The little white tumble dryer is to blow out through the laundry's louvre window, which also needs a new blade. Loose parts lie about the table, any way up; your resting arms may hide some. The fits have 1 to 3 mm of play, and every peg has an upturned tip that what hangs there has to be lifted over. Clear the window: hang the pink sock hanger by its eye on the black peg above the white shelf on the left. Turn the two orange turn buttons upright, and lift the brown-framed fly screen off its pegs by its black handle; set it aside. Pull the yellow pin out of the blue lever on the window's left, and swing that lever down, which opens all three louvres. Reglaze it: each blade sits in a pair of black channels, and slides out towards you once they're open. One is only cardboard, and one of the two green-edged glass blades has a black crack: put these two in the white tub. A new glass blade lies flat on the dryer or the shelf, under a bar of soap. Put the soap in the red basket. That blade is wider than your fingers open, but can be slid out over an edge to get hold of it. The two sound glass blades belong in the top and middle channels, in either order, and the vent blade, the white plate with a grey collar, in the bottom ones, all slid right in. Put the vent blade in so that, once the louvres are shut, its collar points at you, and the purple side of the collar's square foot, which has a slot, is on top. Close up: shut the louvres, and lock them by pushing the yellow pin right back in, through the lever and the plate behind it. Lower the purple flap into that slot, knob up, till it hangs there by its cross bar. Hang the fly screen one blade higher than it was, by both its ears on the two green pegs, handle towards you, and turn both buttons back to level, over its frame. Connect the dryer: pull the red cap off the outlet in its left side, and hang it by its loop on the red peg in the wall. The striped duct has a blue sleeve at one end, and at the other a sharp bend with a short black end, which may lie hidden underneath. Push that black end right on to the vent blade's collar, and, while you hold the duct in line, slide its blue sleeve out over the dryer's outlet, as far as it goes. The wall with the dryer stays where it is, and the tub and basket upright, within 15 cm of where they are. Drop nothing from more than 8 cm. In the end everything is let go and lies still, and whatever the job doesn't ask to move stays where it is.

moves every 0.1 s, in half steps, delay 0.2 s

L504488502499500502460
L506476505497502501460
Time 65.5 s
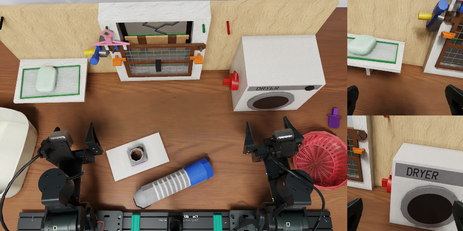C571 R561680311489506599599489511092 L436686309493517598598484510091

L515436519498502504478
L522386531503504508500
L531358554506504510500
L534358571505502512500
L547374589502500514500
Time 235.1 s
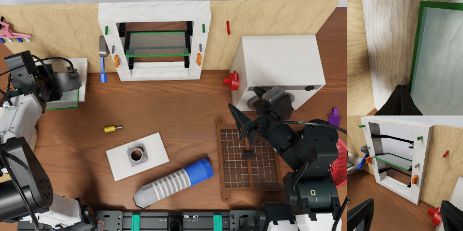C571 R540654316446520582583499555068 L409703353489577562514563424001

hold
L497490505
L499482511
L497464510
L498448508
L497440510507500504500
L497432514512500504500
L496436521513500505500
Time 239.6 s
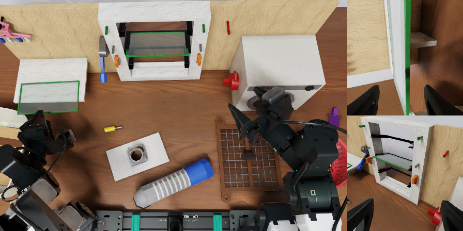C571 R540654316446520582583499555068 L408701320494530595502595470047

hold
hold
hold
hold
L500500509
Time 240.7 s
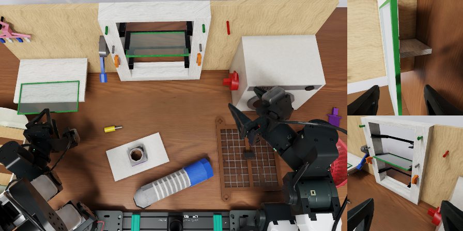C571 R540654316446520582583499555068 L411704323497532595502595468047

L480492535504492500500
L481488524504492500500
L482486518503492499500
L483484516504494502500
L484484514504494502500
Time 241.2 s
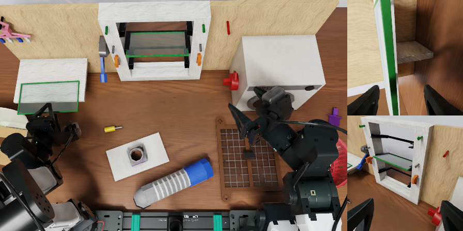C571 R540654316446520582583499555068 L410706328497532595502595468047

L485484512504496500500
L485486512
L488490510
L493494505
L494496504
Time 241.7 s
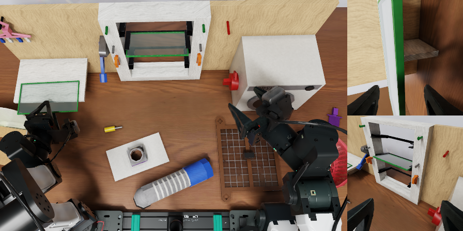C571 R540654316446520582583499555068 L409705329496531595502595469047

L496496503
hold
hold
L500492500499500502473
L499484502499500502473
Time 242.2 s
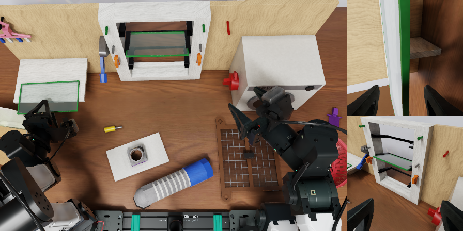C571 R540654316446520582583499555068 L408704330495531595502595469047

L500468504501500503487
L501452507504500504500
L501452507506500505500
L501458507506500505500
L501466507506502505500
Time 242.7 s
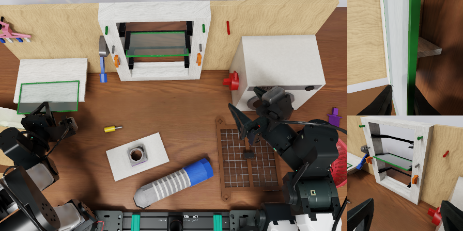C571 R540654316446520582583499555068 L408703330495534594504594467020

L500470504507502504500
L500476504505502503500
L500476504505502503500
L500476504505502503500
L501476503507502504500
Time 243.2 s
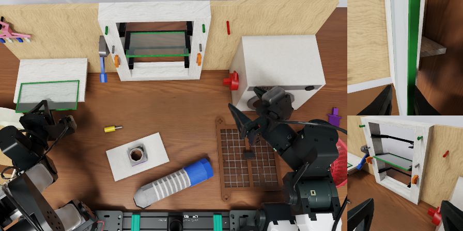C571 R540654316446520582583499555068 L408701330495534594504594467020

L501480503505502503500
L504490502
L504494502
hold
hold
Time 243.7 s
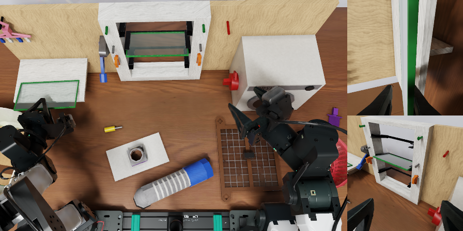C571 R540654316446520582583499555068 L408698331494531595502595469020

L502500501500502500480
L502500501500500500480
hold
hold
hold
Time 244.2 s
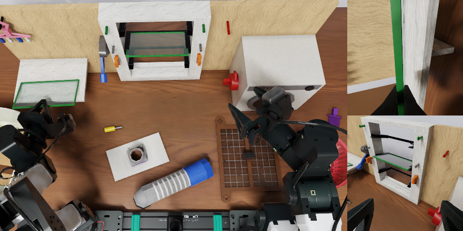C571 R540654316446520582583499555068 L408698331495531595502595469005

hold
L501492494
L500480491
L505458485503502504496
L508438484505504507496
L531420487513514518496
L554408491521524529496
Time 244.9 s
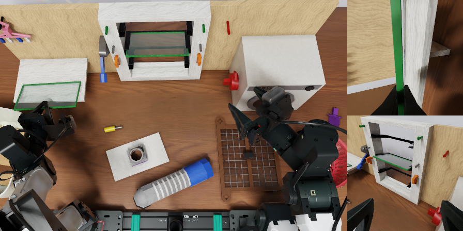C571 R540654316446520582583499555068 L410696328496534594504594466005

L590406490524534537496
L620410485523540539496
L632420488518532527496
L627432493512522517496
L600446506498500499496
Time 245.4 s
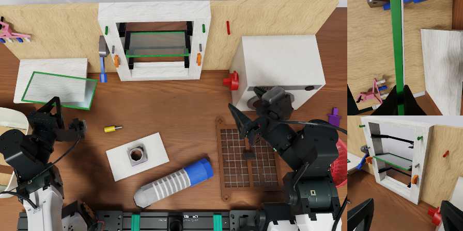C571 R540654316446520582583499555068 L428679325511523597485597479005

L572448517492478489496
L553450524488458480496
L539456529485446477496
L537458530488434476496
L541454530494428477496
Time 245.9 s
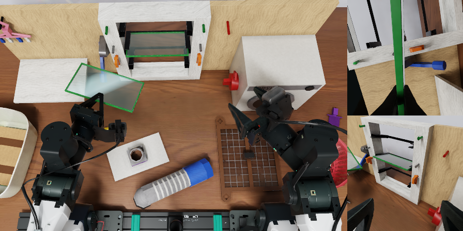C571 R540654316446520582583499555068 L457671325524528593484595475005

L558442523505428480496
L570432517515430483496
L568428516520446488496
L562430520522460493496
L534440540516476499496
